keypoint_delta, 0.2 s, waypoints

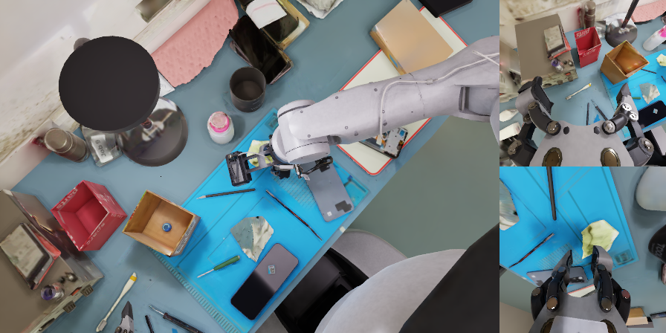R 53 960 177, -17 98 -4, -24 0 97, 35. L -272 763 -138, -38 56 74, 89 1 46, 121. Camera 998, 0 99 17, 100 0 0

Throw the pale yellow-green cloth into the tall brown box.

R501513498501499495498500503
